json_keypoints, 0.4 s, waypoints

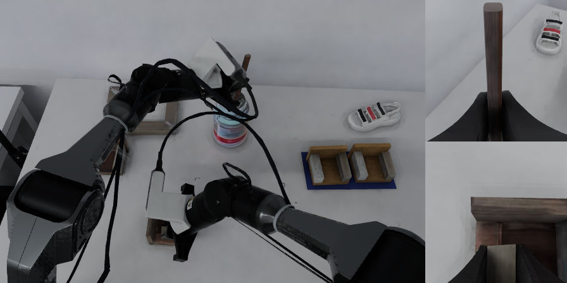R 265 140 35, 4 52 -85, 100 0 4, 16. L 538 13 186, 52 -75 -41, -83 -56 -2, 7. Camera -5 38 762, 56 3 -83, 6 -100 0
{"right": {"points": [261.0, 77.7, 137.4, 247.2, 140.3, 34.4, 283.5, 140.2, 35.8]}, "left": {"points": [475.6, 102.7, 235.9, 526.5, 5.2, 186.2, 548.9, 20.3, 186.8]}}

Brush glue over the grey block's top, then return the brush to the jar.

{"right": {"points": [251.3, 78.0, 154.6, 239.0, 143.2, 54.1, 259.0, 143.3, 53.7]}, "left": {"points": [471.7, 98.4, 237.6, 496.7, -14.9, 188.7, 561.6, 25.2, 188.5]}}
